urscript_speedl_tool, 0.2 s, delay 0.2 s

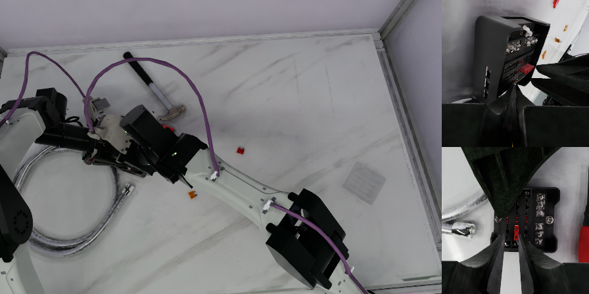R -194 709 227, -70 69 21, 31 2 95, 19. L -233 729 232, 82 57 2, 57 -82 3, 0. Camera 763, 1 94 35, 100 -1 0

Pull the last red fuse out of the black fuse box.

speedl(in_tool([-0.007, 0.002, 0.008, 0.02, -0.05, 0.01]), a=5) # right
rq_move(199) # right
speedl(in_tool([0.004, -0.021, -0.001, 0.11, 0.01, 0.08]), a=5) # left
rq_move(255) # left
